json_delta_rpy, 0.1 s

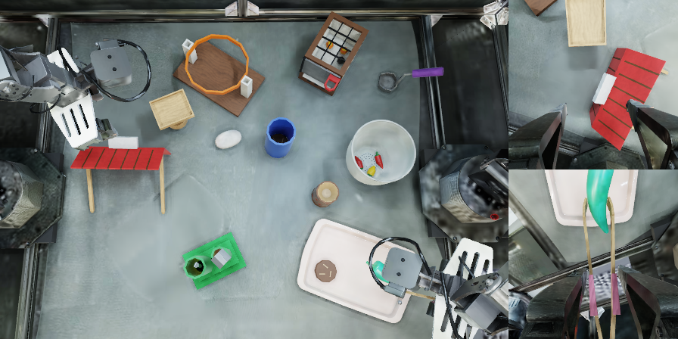R -184 -320 177, -5 -10 -99, 92 -39 0, 28. L 119 238 181, 10 -24 -97, -92 -38 0, 64. Camera -122 -7 845, 21 -2 -98, -1 -100 2

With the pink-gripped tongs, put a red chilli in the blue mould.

{"right": {"position": {"x": 10.1, "y": 2.9, "z": 13.2}, "rotation": {"roll": 0.4, "pitch": -0.2, "yaw": -2.7}, "grip": 0.28}, "left": {"grip": 1.00}}
